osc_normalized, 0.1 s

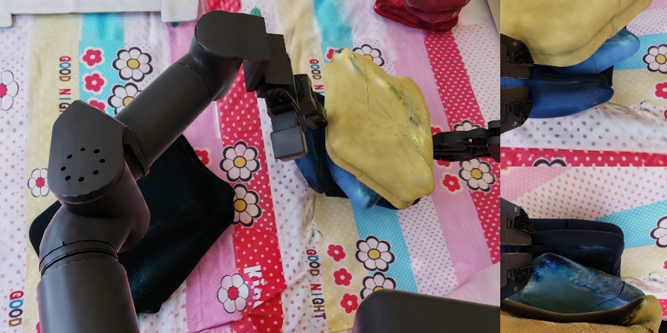R 477 -370 100, 19 61 -77, 23 73 64, 9. L 510 -80 136, 2 -51 -86, -4 86 -51, 11. Camera 140 197 899, 34 -18 -92, -7 -98 17

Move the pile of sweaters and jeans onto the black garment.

[-0.005, 0.002, 0.004, 0.009, -0.030, -0.005, 1.00, -0.002, 0.006, -0.002, -0.002, -0.018, -0.008, 1.00]
